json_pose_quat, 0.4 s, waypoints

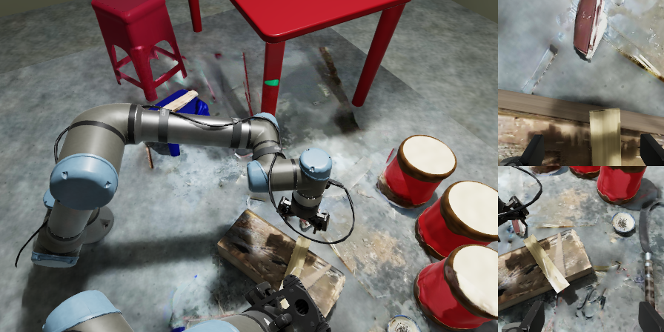R 378 -358 433, 51 2 -86, 2 -100 -1, 88. L 594 -126 174, 2 -4 -100, 57 -82 4, 88. Camera 260 -400 1034, 29 51 -81, 87 -49 0
{"right": {"position": [0.378, -0.358, 0.433], "rotation": [0.007, -0.965, -0.006, -0.263], "gripper": 0.088}, "left": {"position": [0.594, -0.126, 0.174], "rotation": [0.021, 0.954, 0.299, 0.003], "gripper": 0.088}}

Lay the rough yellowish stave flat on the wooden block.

{"left": {"position": [0.571, -0.189, 0.128], "rotation": [-0.001, 0.948, 0.317, 0.001]}}
